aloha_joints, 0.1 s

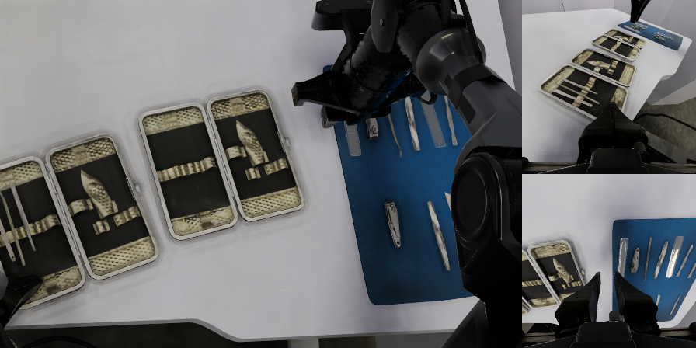R joints -4 112 -70 -2 52 -5, 359 -311 52, 0 0 -100, 10 -100 1, 23. L joints -66 113 -14 -16 -59 -6, 171 29 18, 49 -63 -60, -73 -68 11, 0. Camera 2 -13 851, 32 -23 -92, -6 -97 22
[-1.159, 1.968, -0.240, -0.281, -1.029, -0.103, 0.00, -0.062, 1.949, -1.214, -0.039, 0.911, -0.087, 0.23]

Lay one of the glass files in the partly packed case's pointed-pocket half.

[-1.158, 1.976, -0.244, -0.291, -0.989, -0.103, 0.00, -0.118, 1.970, -1.245, -0.024, 0.909, -0.143, 0.23]
